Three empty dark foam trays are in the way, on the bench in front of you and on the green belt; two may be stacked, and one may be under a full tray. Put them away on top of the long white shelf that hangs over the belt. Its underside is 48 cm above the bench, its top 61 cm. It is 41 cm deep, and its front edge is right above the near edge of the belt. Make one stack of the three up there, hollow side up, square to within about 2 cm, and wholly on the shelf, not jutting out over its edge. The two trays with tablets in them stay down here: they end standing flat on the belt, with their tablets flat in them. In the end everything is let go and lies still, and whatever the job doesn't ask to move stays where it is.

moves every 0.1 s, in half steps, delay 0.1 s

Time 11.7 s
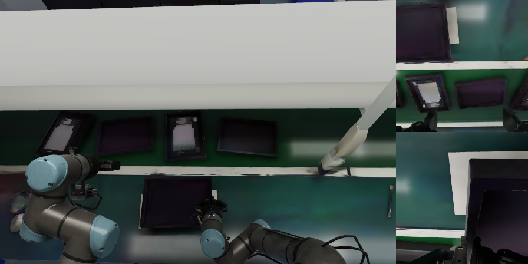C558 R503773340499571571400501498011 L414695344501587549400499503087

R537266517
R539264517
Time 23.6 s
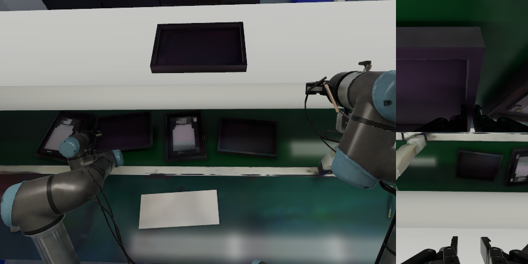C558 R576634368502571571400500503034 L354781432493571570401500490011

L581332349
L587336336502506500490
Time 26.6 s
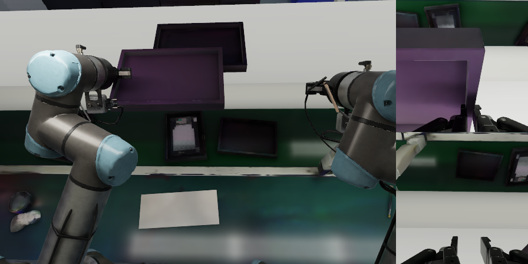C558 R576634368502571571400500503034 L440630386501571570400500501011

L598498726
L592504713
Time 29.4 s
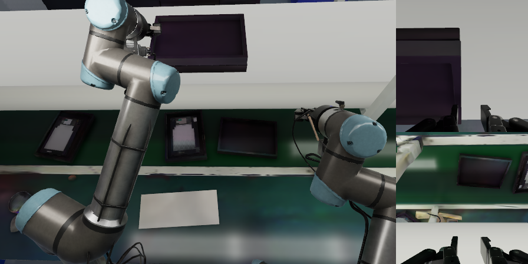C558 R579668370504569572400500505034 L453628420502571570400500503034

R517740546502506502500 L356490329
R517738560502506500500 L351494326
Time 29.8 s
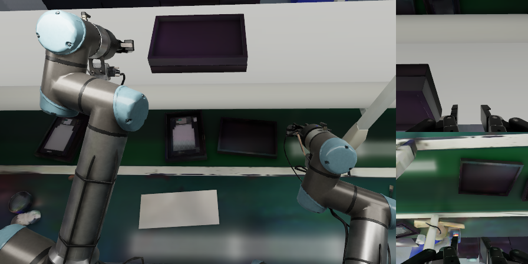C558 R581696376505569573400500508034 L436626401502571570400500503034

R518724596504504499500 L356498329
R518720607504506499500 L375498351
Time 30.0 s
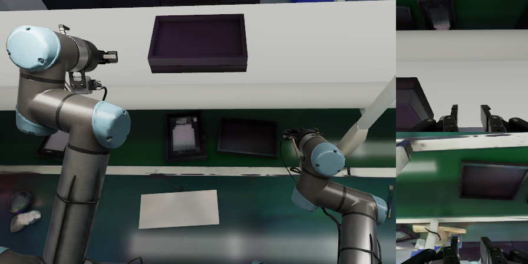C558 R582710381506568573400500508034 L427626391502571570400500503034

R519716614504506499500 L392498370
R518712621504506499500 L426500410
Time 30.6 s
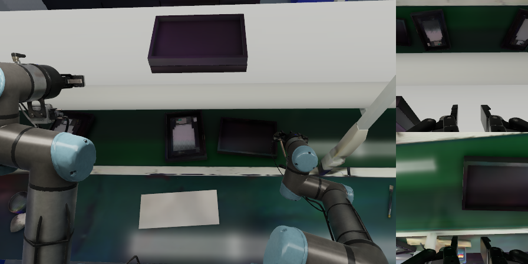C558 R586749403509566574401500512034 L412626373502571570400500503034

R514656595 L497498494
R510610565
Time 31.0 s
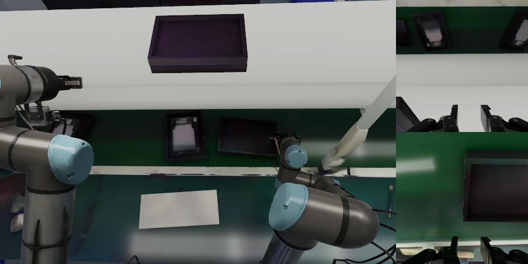C558 R588768415510566574401500513034 L411626372502571570400500503034

R502518512
R501508506
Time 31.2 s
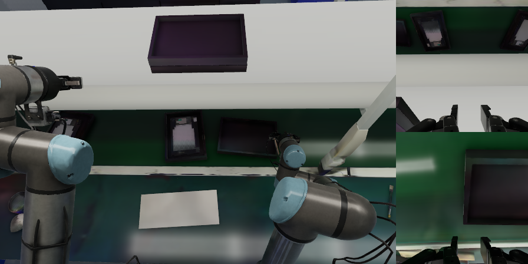C558 R588771416510566574401500513034 L411626372502571570400500503034

hold
R499494496
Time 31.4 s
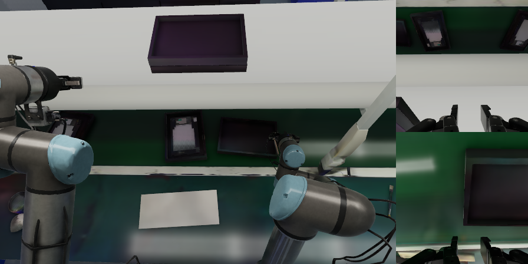C558 R588772417510566574401500513034 L411626372502571570400500503034

R499492496
R499492496
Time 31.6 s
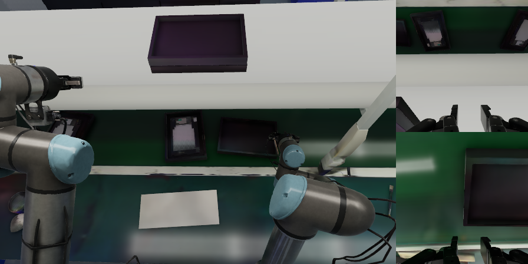C558 R588772417510566574401500513034 L411626372502571570400500503034

R499492496
R499494496
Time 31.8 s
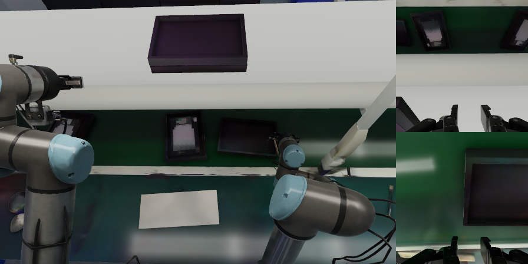C558 R588772417510566574401500513034 L411626372502571570400500503034

hold
hold
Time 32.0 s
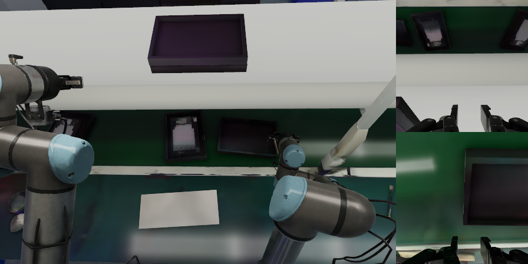C558 R588771417510566574401500513034 L411626372502571570400500503034

hold
hold
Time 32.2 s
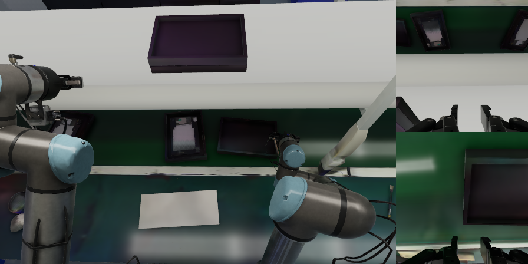C558 R588771417510566575401500513034 L411626372502571570400500503034

hold
R500534500
R500566500
R500600502
R501624504
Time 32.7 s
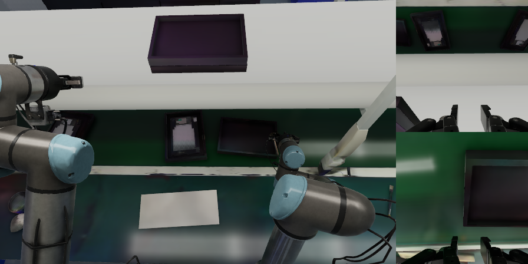C558 R588774417510566575401500513034 L411626372502571570400500503034

R501624508
R502616514
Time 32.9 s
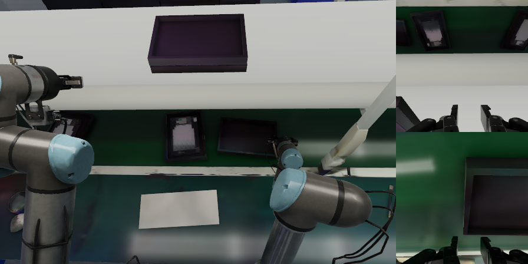C558 R588781417510566575401500513034 L411626372502571570400500503034

R503602518
R503588522
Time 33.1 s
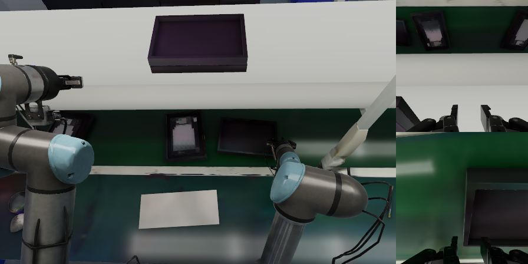C558 R588788418510566574401500513034 L411626372502571571400500503034

R501564518
R500542512
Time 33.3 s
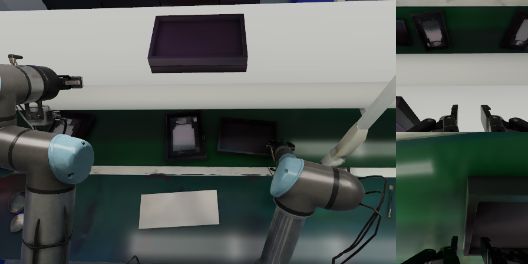C558 R588793419510566574401500513034 L411626372502571571400500503034

R499524506
R499512504
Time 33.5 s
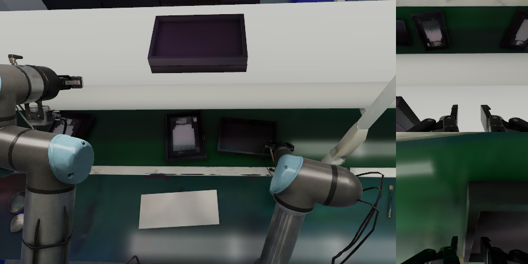C558 R589796420510566574401500513034 L411626372502571571400500503034

R498506502
R498504502
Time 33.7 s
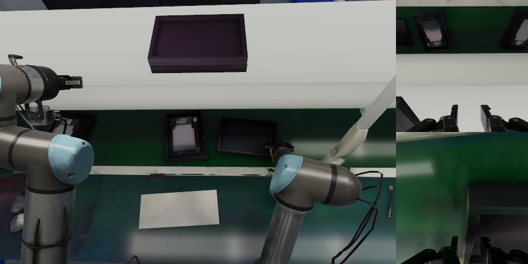C558 R589797420510566574401500513034 L411626372502571570400500503034

hold
hold
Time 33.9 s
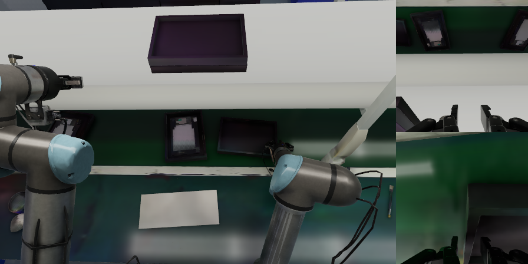C558 R588797420510566574401500513034 L411626372502571570400500503034

hold
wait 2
R500500500502500500466
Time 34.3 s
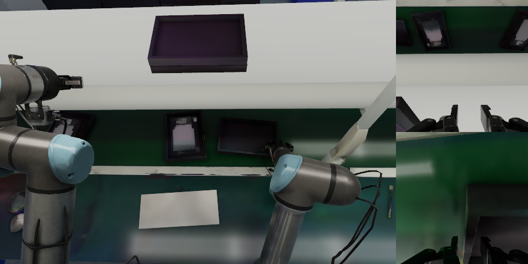C558 R588797420510566574401500513034 L411626372502571570400500503034

R502500500502500500466
R500500500502500500466
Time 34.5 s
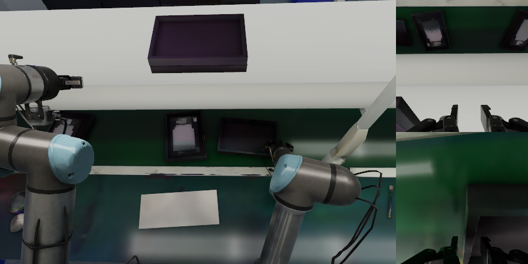C558 R588797420510566575401500513034 L411626372502571570400500503034

R500502498
R500502498500500500480
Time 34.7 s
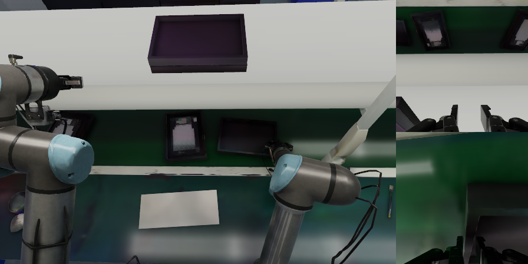C558 R588797420510565575401500513016 L411626372502571570400500503034

R500502498500500500489
R500502498500500500489
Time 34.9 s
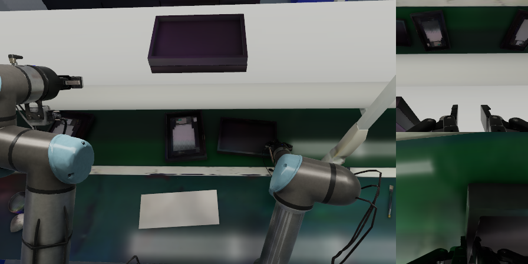C558 R588797420510565575401500513012 L411626372502571570400500503034

R500466498500500500489
R500430500
R496386488
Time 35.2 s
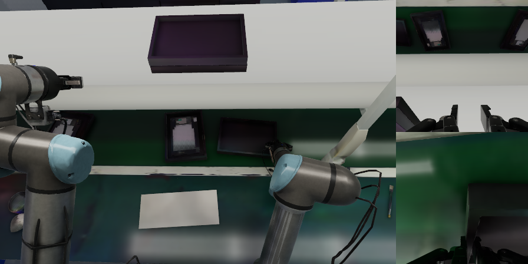C558 R588797420510565575401500513012 L411626372502571570400500503034

R495348479
R482332444
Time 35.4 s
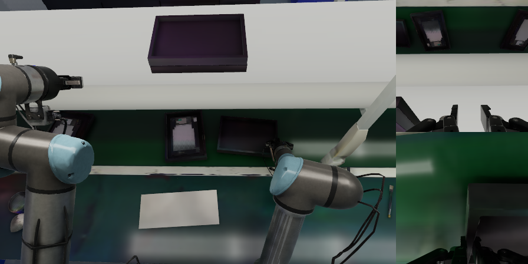C558 R588791420510565575401500513012 L411626372502571570400500503034

R473326411500498500490
R462326378
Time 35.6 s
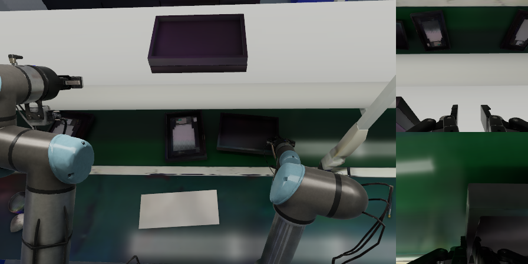C558 R587782417510565575401500513012 L411626372502571570400500503034

R452328355
R448330342500496500490
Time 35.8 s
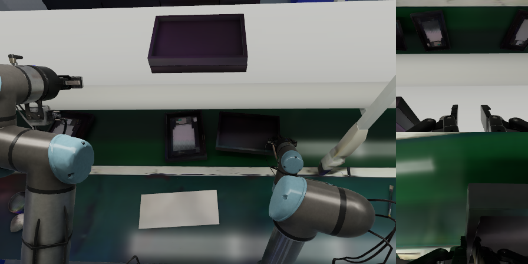C558 R585771411510566575401500513012 L411626372502571570400500503034

R448334336
R445336332
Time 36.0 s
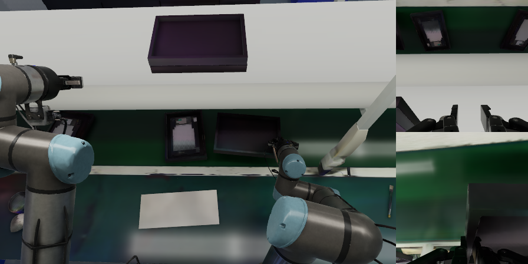C558 R582761401509566575401500512012 L411626372502571570400500503034

R445336330500496500490
R445336330
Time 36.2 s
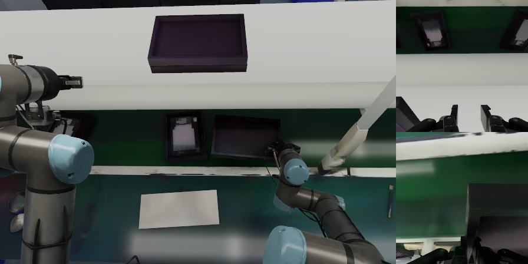C558 R579751392509566575401500512012 L411626372502571570400500503034

R445336330500494500490
R443332335
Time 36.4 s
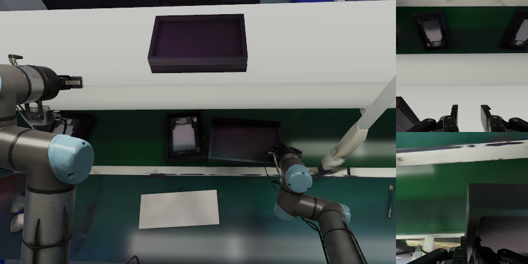C558 R576741382508566575401500511012 L411626372502571570400500503034

R444328338
R444320351
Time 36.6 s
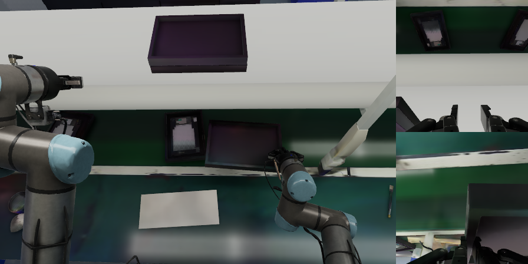C558 R573731372507566575400500510012 L411626372502571570400500503034

R443308361502496500490
R441298377
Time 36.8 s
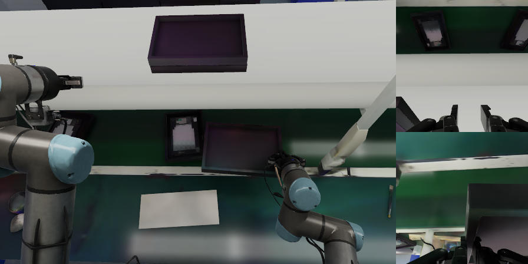C558 R569721363507566575400500509012 L411626372502571570400500503034

R441288389
R442280406502496500490
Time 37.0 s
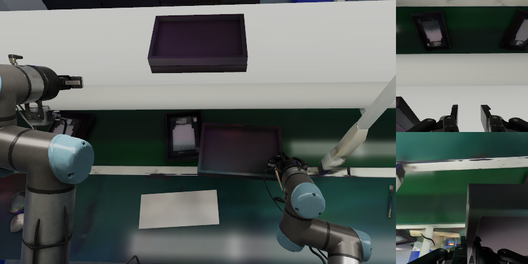C558 R566709356506566575400500508012 L411626372502571570400500503034

R442274420
R445268439
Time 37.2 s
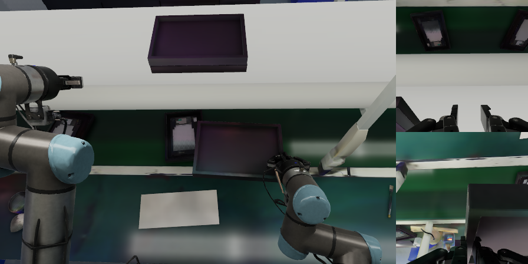C558 R563697350505566575400499508012 L411626372502571570400500503034

R445264454
R447262469500498500490
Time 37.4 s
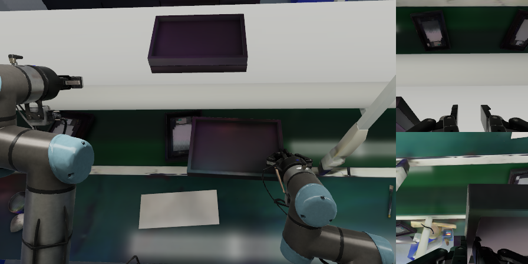C558 R559683346505566575400499507012 L411626372502571570400500503034

R448262479
R448262493500496500490
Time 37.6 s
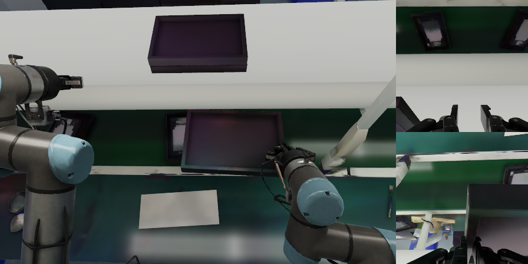C558 R556669344505566575400499507012 L411626372502571570400500503034

R448262504
R443278539
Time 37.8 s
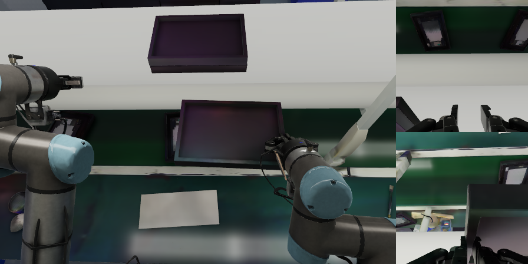C558 R553655344504566575400499506012 L411626372502571570400500503034

R440292572
R441334620
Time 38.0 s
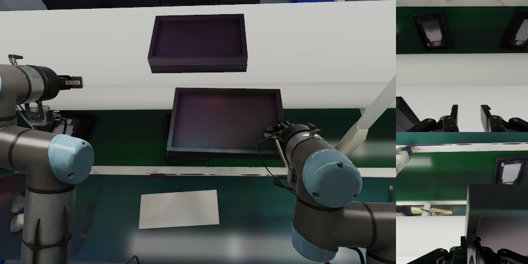C558 R550641346504566575400499505012 L411626372502571570400500503034

R441370660502498500490
R445416692
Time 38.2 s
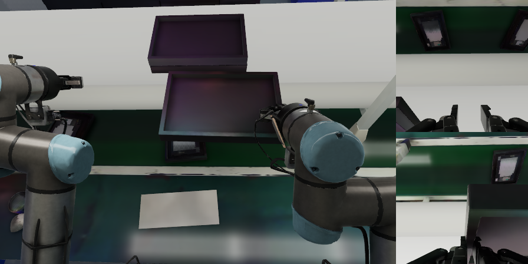C558 R546630352504566575400499505012 L411626372502571570400500503034

R448450712
R450472724500498500490
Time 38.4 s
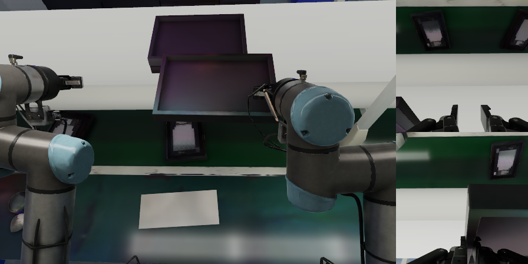C558 R543625363503566575400500505012 L411626372502571570400500503034

R453486729
R454492733
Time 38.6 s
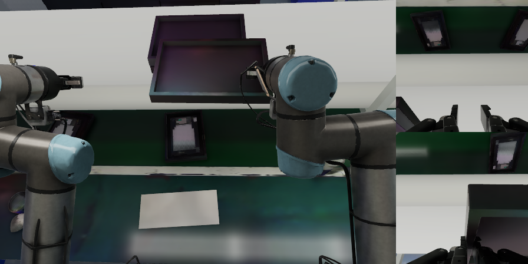C558 R540623377503566575400500504012 L411626372502571570400500503034

R454496733502498500490
R457502719
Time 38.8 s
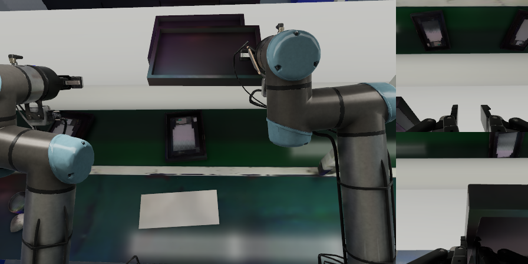C558 R537622391503566575400499504012 L411626372502571570400500503034

R461510704
R472526654
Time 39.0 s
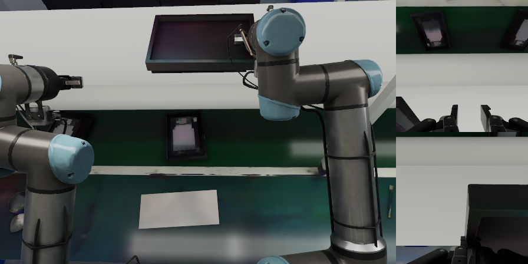C558 R535622405503566575400500504012 L411626372502571570400500503034

R480540612
R490536566
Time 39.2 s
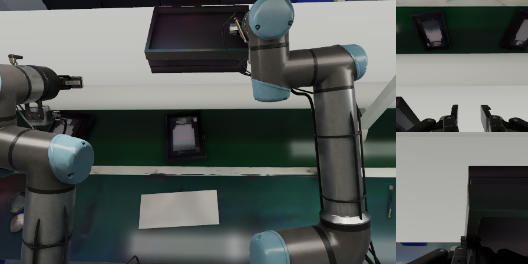C558 R533624415502566575400500504012 L411626372502571570400500503034

R493524535
R496512517
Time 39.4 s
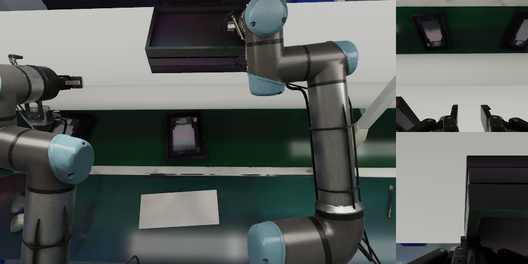C558 R532626420502566575400500504012 L411626372502571570400500503034

R497506507
hold
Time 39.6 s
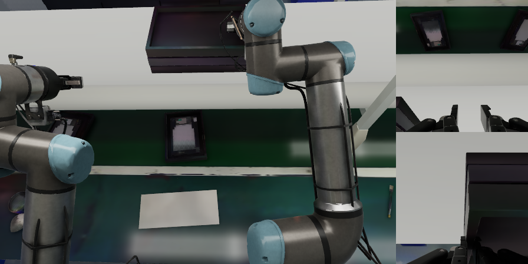C558 R532628422502566576400500503012 L411626372502571570400500503034

hold
hold
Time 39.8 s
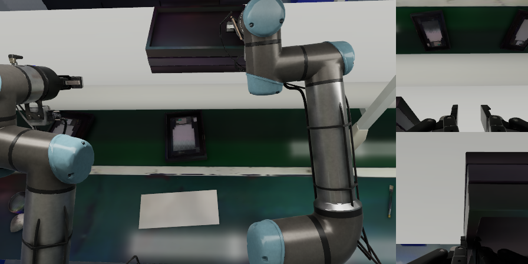C558 R532628422502565576400500503012 L411626372502571570400500503034

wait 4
R502498498500498500540
R502500500500498500540
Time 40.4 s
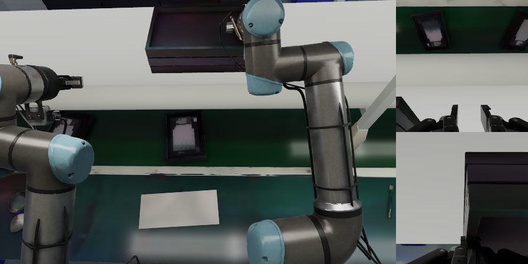C558 R532628422502565576400500503012 L411626372502571570400500503034

R502470488500498500540
R500442476500500500540
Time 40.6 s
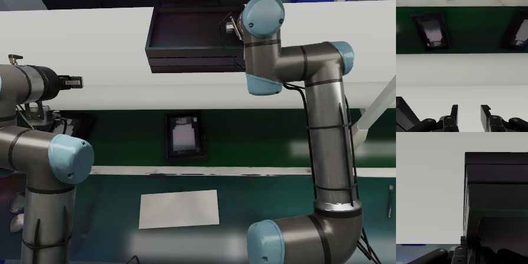C558 R532628422502565576400500503017 L411626372502571570400500503034

R500424433500500500539
R497418395498500500523
